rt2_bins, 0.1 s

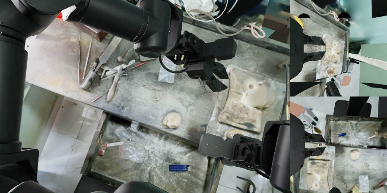R 264 -169 84, 1 0 -100, 98 18 1, 21. L 464 -76 102, 16 -65 -75, -97 -24 0, 27. Camera 158 56 828, 21 10 -97, 43 -90 0

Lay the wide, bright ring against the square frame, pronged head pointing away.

0 128 128 128 128 127 128 221 130 122 129 128 126 125 216
